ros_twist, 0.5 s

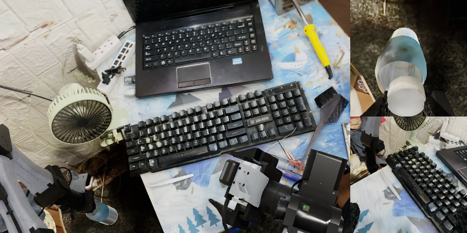R 175 -122 733, 40 84 -38, 92 -36 17, 94. L 187 383 244, 1 -1 -100, 18 -98 1, 31. Camera -3 -202 1434, 39 24 -89, 9 -97 -22

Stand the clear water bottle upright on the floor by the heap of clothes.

right_twist: {linear: {x: 0.000, y: 0.000, z: 0.000}, angular: {x: 0.00, y: 0.00, z: 0.00}}
right_gripper: {position: 0.094}
left_twist: {linear: {x: -0.006, y: -0.004, z: -0.049}, angular: {x: 0.00, y: 0.01, z: 0.01}}
left_gripper: {position: 0.016}
